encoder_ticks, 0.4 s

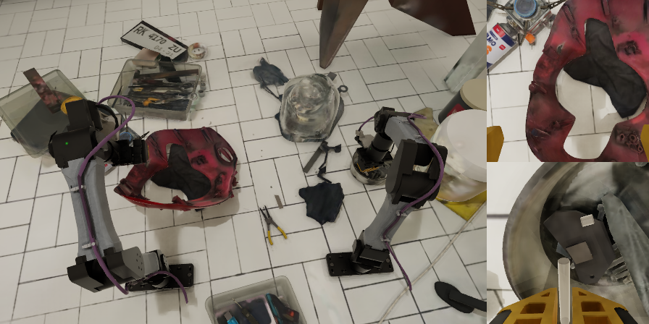R joints -17 109 78 -65 -1 -23, 310 -401 63, -9 5 -99, 10 -99 -6, 6. L joints 13 77 97 -83 5 10, 274 359 310, 46 1 -89, 3 -100 0, 93. Camera -164 49 984, 50 -2 -87, -7 -100 -2
1858,3291,2940,1309,2034,1791,6,2195,2921,3147,1107,2107,2162,93

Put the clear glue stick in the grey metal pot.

1853,3299,2920,1397,2047,1749,1,2195,2921,3147,1107,2107,2162,93
